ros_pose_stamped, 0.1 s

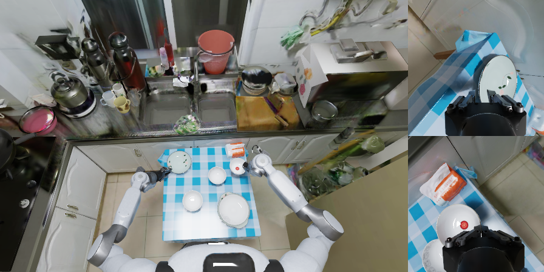R 527 -229 123, 24 5 -97, -57 -80 -18, 2. L 565 239 41, 48 -41 -77, 59 -49 64, 26. Camera 76 44 1363, 49 -2 -87, -3 -100 1
right_pose: {position: {x: 0.5267, y: -0.2286, z: 0.1226}, orientation: {x: -0.943, y: 0.309, z: -0.110, w: 0.060}}
right_gripper: {position: 0.0022}
left_pose: {position: {x: 0.5651, y: 0.2389, z: 0.0406}, orientation: {x: 0.853, y: 0.398, z: 0.140, w: 0.307}}
left_gripper: {position: 0.0261}

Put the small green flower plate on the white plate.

right_pose: {position: {x: 0.5165, y: -0.1718, z: 0.1417}, orientation: {x: -0.958, y: 0.256, z: -0.108, w: 0.069}}
right_gripper: {position: 0.0000}
left_pose: {position: {x: 0.5693, y: 0.2358, z: 0.0275}, orientation: {x: 0.856, y: 0.397, z: 0.138, w: 0.303}}
left_gripper: {position: 0.0272}
